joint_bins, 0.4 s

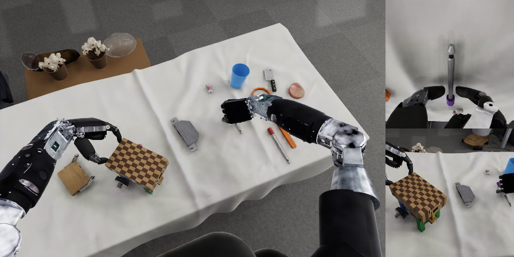R joints -64 -52 77 -57 79 -27 -25, 472 -308 5, 53 2 -85, -3 100 1, 15, tips 27 24 142, 16 61 140, 2 26 75, -14 30 76, -32 34 79. L joints -94 35 -111 -43 50 -36 -37, 448 95 115, -50 -39 -77, 62 -79 0, 53, tips -16 10 142, -6 85 138, 6 33 70, 22 35 69, 39 39 69. Camera 125 -7 764, 41 -18 -89, -39 -92 1

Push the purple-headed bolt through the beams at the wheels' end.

127 130 128 131 129 126 127 0 128 131 127 128 124 127 128 128 128 128 128 128 128 128 128 128 128 128 128 128 128 128 140 128 128 128 128 128 128 128 128 128 128 128 128 128 128 128
